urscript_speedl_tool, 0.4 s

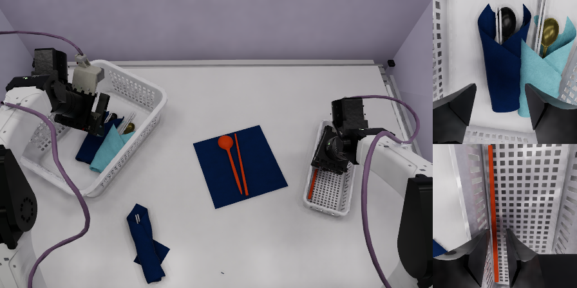R 280 788 395, 5 91 42, 93 12 -36, 20. L -326 740 481, 14 89 43, 95 0 -31, 66. Camera 813, 1 87 50, 100 -1 0

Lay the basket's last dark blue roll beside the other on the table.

speedl(in_tool([0.000, 0.000, 0.000, 0.00, 0.00, 0.00]), a=5) # right
rq_move(197) # right
speedl(in_tool([-0.004, -0.014, 0.027, 0.05, 0.07, -0.01]), a=5) # left
rq_move(58) # left
